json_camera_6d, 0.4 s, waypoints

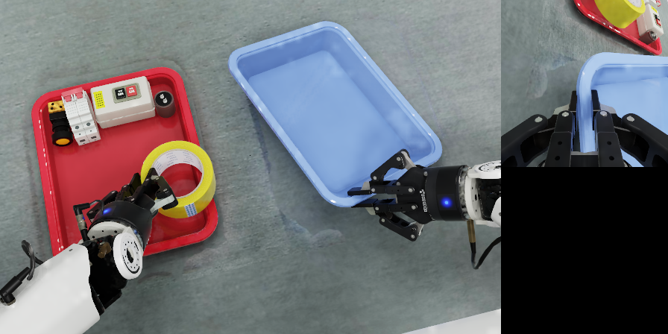R 161 45 966, -81 7 58, -22 -96 -20, 16. L -158 18 973, 10 -49 86, -93 27 26, 24. Camera 991, 0 -39 -92
{"right": {"position": [0.161, 0.045, 0.966], "rotation": [-0.539, 0.287, -0.792, -0.218, -0.956, -0.198], "gripper": 0.016}, "left": {"position": [-0.158, 0.018, 0.973], "rotation": [0.358, 0.827, 0.432, -0.929, 0.268, 0.256], "gripper": 0.024}}

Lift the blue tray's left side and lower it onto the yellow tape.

{"right": {"position": [0.169, 0.035, 0.945], "rotation": [-0.459, 0.193, -0.867, -0.154, -0.979, -0.136], "gripper": 0.000}, "left": {"position": [-0.112, 0.008, 0.976], "rotation": [0.321, 0.846, 0.426, -0.936, 0.214, 0.280], "gripper": 0.000}}
